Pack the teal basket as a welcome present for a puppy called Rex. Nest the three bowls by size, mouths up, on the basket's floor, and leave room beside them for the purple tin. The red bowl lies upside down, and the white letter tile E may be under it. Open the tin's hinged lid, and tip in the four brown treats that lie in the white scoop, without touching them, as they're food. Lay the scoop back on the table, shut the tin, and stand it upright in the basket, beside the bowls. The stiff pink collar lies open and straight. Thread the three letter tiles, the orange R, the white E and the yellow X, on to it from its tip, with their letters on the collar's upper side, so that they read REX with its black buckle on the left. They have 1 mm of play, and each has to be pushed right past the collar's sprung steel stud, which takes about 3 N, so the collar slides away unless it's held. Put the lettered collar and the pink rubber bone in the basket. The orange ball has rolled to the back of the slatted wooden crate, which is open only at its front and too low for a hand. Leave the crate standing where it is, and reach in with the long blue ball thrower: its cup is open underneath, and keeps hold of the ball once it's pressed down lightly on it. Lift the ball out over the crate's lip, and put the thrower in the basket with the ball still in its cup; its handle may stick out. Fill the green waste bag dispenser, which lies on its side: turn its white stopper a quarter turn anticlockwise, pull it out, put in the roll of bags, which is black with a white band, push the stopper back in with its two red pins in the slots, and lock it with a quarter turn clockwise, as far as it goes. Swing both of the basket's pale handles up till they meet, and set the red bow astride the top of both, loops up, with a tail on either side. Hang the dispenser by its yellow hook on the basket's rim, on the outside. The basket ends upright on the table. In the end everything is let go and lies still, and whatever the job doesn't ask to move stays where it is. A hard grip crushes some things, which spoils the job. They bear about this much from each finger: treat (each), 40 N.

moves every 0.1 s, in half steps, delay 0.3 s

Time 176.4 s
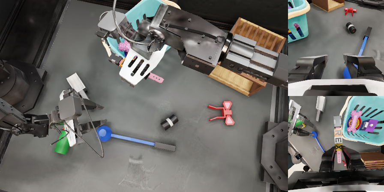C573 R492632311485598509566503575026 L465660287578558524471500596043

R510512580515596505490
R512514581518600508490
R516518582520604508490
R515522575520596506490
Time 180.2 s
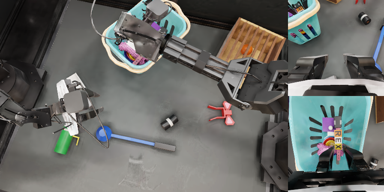C573 R496658341521594528577502437035 L460658300559573535475475593043

R498352498518498527500 L501404440450558505500
R493374479513486522500 L514408444459546489500
R488396464509476514500 L523420458467532483500
R478424429503450503500 L521450473482516485500
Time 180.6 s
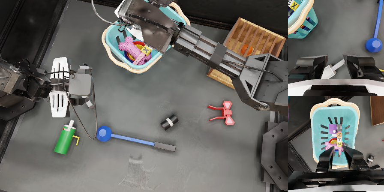C573 R496637342510593536576516437035 L453649299542590507511487599043

R471440400499428496500 L517468484490504490500
R472456375496412491500 L514480491494500493500
R476470366493408487500 L515482493496500493500
R486482366495408487500 L515484495497500495500
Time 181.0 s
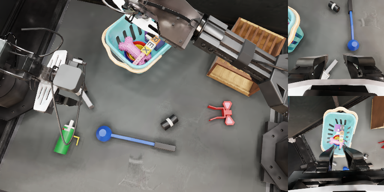C573 R494622334498592540589520459035 L454641295546588490524498597043

R495490368495410489500 L513484495497500495500
R503494368498412490500 L509488496
R510496371498412490500 L508494498
R520502369498410492500 L504496499
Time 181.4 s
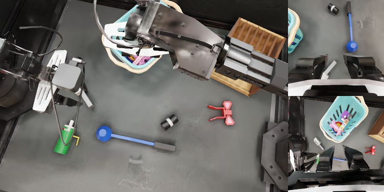C573 R491619312486594532598510514035 L455639294548587489524499597043

R528504371498410492500
R537512373501412496500
R543520373501412496500
R543538388502422498500
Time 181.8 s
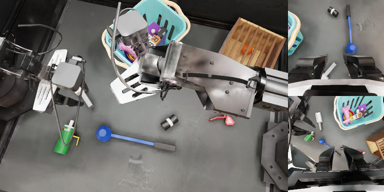C573 R495618290477595521576504564035 L456639294549587488524500597043

R541554401500432498500
R532580425500448500500
R524596441500462500500
R513624464500478498500
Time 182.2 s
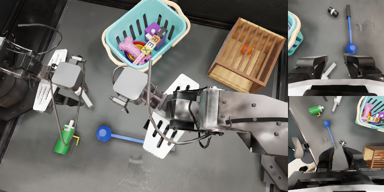C573 R503623272471595511536500593035 L456638294549587488524500597043

R507640476498488498500
R505658485498494498500
R503666487
R504636489
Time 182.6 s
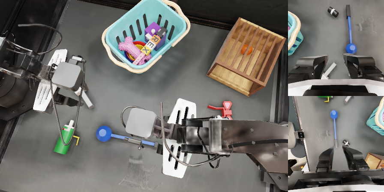C573 R506641266469595507520499598035 L456639294549587488524500597043

R506602490
R506562490
R508536490
R506520492
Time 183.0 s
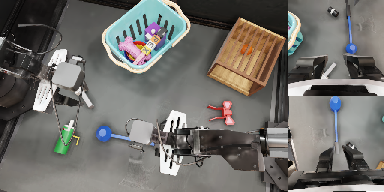C573 R505662265468595506519500598035 L456639294549587488524500597043

R506518490
R506518490
R508518490
R506512492
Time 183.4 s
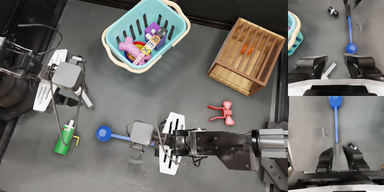C573 R505665265468595506519500598035 L456639294549587488524500597043

R503506493
R502504498
hold
hold
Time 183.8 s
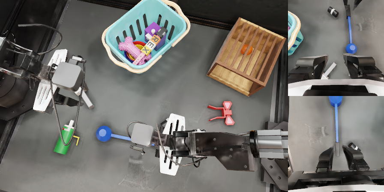C573 R506667265469595506519500598035 L456639294549587488524500597043

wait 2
R502524498
R502546498
R502548500
R500538500
R498530500
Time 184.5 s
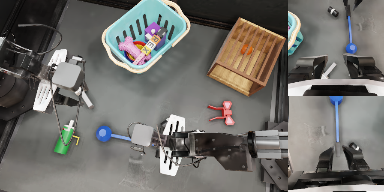C573 R506671264470595505519501598035 L456639294549587488524500597043

R500532502
R500520500
R498506500
hold
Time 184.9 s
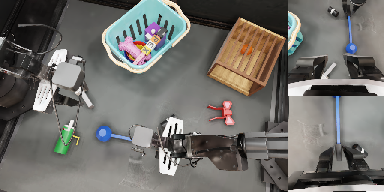C573 R506677264470595505519501598035 L456639294549587488524500597043

hold
hold
R500500500500502500464
R500500502500502500464
R500500500500500500479
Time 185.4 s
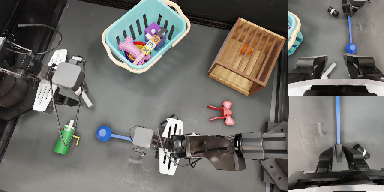C573 R506678264470595505519500598035 L456639294549587488524500597043

R500500500500500500483
R500500500500500500483
R500500500500500500483
hold
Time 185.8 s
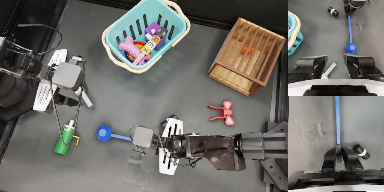C573 R507678264470595506519500598018 L456639294549587488524500597043

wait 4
R500484500
R500466500
R502448500500506498490
R500432500498514500490
R508430498494536499490
R520438500489554496490
R531446499490568494490
R535452502492574492490
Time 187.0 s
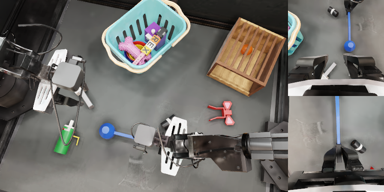C573 R510671264475597507530501595018 L456639294549587488524500597043

R535456502497574495490
R536460504501574496490
R536470506503574497490
R541478507503574495490
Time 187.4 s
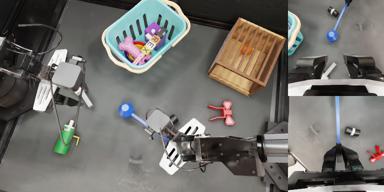C573 R518666264486598510571503571018 L456639294549587488524500597043

R543490509505574495490
R549500509507576494490
R551510509511576495490
R551516509513576495490
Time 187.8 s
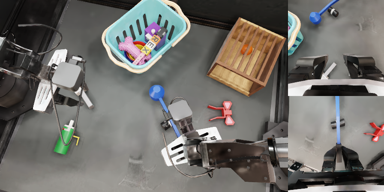C573 R524663265495599516596500528018 L456639294549587488524500597043

R552518511516574496490
R552520513518574498490
R541518511516556496490
R533514509513538495490
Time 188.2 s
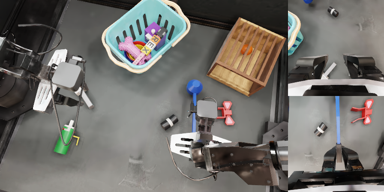C573 R533665266506598521597499478018 L456639294549587488524500597043

R522508507509518496490
R513504505505506497490
R507502505
R507502503
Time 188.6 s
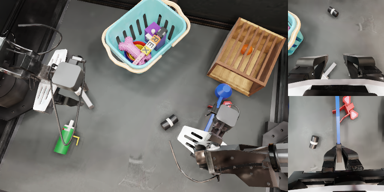C573 R538667268513596525587501451018 L456639294549587488524500597043

R507502503
R507502503
R505500503
hold
hold
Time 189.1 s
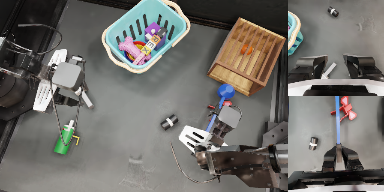C573 R538667268513596526587501451018 L456639294549587488524500597043

hold
hold
R516502515500500498490
R529504530
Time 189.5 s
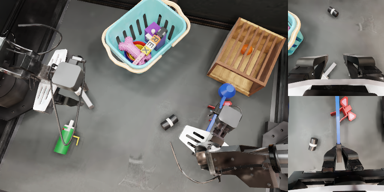C573 R539667268514595527587501451018 L456639294549587488524500597043

R536498549
R535494564500502500490
R537490572
R540488577
R540484577
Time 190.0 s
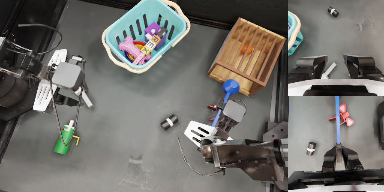C573 R545668274516595527587499452018 L456639294549587488524500597043

R541486575
R539488571
R536488568
R528490559
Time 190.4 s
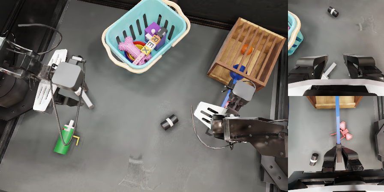C573 R552666287516595527588498452018 L456639294549587488524500597043

R526494552
R510494535499502504490
R497494521
R492494510
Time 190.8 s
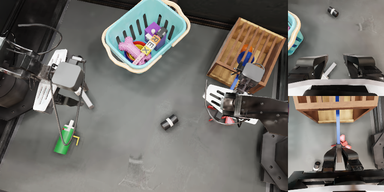C573 R557665297516595527587498451018 L456639294549587488524500597043

R492492510
R490492508
R490494510
R490494510
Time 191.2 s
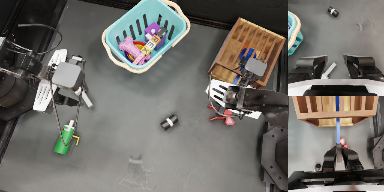C573 R558665299517595526587498451018 L456639294549587488524500597043

R492494510
R494494508
R495496505
R497498503
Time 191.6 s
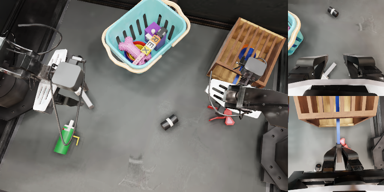C573 R558665299516595526587499451018 L456639294549587488524500597043

hold
hold
hold
hold
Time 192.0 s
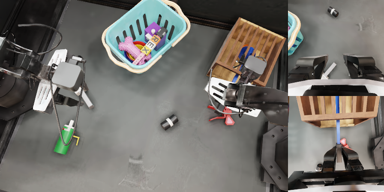C573 R557665300515595526587500451018 L456638294549587488524500597043

R506498507
R514498515
R517498523
R520500524
R520500526
R520500526
R520502526
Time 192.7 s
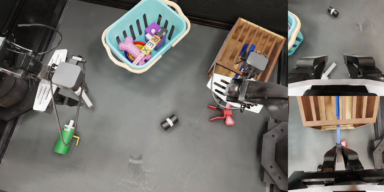C573 R559664304515595526587500450018 L456638294549587488524500597043

R520502524
R517508513
R513514503
R511520495
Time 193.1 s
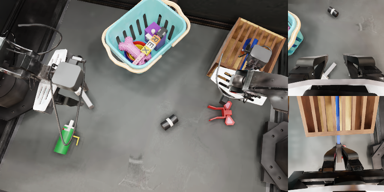C573 R562664309515595526587500450018 L456638294549587488524500597043

R512526491
R510528492
R510528492
R507518494
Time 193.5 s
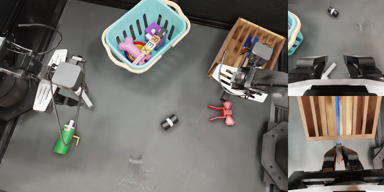C573 R563666310514595527587501451018 L456638294549587488524500597043

R503508497
R505504497
R503504497
R503504497
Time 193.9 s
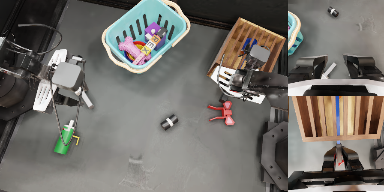C573 R563668310514595527587501451018 L456638294549587488524500597043

R503504497
hold
R503504497
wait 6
R502506498
R503512495
R503516493
R503516493
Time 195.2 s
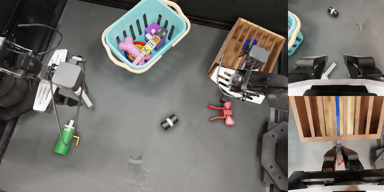C573 R563668310515595526587500451018 L456638294549587488524500597043

R503520493
R505526493
R505528493
R503526493
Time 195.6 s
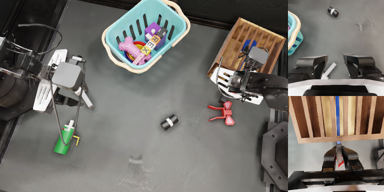C573 R563671310515595526587500450018 L456638294549587488524500597043

R503526493
R503526493
R501516496
R498506498
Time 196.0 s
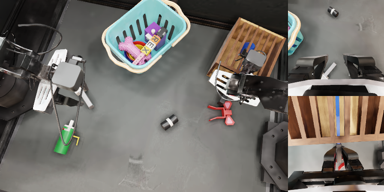C573 R563675309515595526587500450018 L456638294549587488524500597043

R495502497
R497502497
R495500497
R495500497
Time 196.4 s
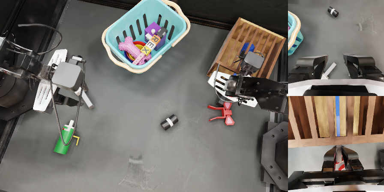C573 R563676309515595526587500450018 L456638294549587488524500597043

R495500497
R496500499
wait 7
R491480504503498503490
R486460509503498505490
R478454495503500505490
R477460479
R470480449
R462492431500502500490
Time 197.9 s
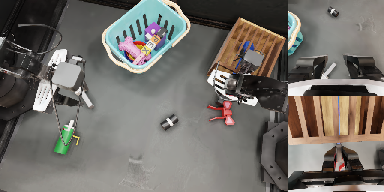C573 R561672310514595527587501451018 L456638294549587488524500597043

R455498420
R453496418
R453496418
R453498418
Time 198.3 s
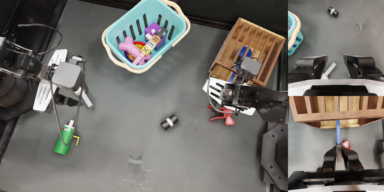C573 R555670299513595526587501451018 L456638294549587488524500597043

R455498418
R457498417
R455496418
R455496420
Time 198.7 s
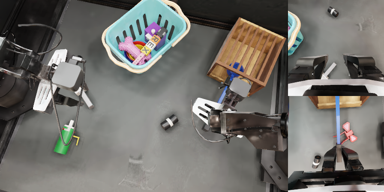C573 R546670284513596526587501451018 L456638294549587488524500597043

R469456443
R482416467500502502490
R494384491
R500370500
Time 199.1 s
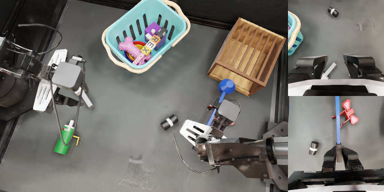C573 R538669269514596526588501452018 L456638294549587488524500597043

R500394502
R502420502
R506460501502500500490
R513488501502500498490
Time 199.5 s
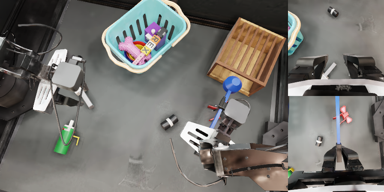C573 R537650268513596526587501451018 L456638294549587488524500597043

R509496502
R507498503
R507498503
R507496503
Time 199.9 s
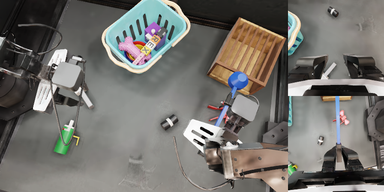C573 R538646268514595526587501451018 L456638294549587488524500597043

R507498503
R507498503
R507498503
R505498503
R504500501
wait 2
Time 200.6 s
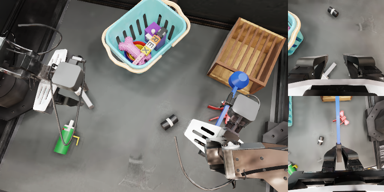C573 R538645268514595526587501451018 L456638294549587488524500597043

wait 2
R498478502
R498454502
R470436523488484494490
R446430543479466488490
R418434584467448481490
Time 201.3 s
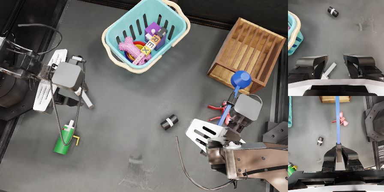C573 R540643269516595527587499451018 L456638294549587488524500597043

R401440608458436477490
R411454624456436485490
R426464629455438492490
R446470633457438501490
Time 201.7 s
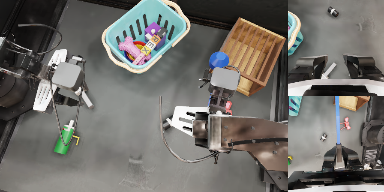C573 R528631279521597516597481485018 L456638294549587488524500597043

R459476636458436505490
R480484640462436513490
R498492646463434519490
R506506626470446521490
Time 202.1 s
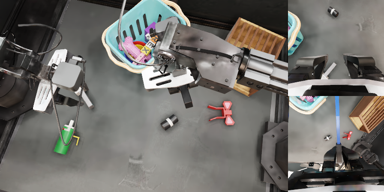C573 R518627301524597498591478534018 L456638294549587488524500597043

R507518603476458520490
R502538563487474513490
R497554533494486510490
R490550512500494508490
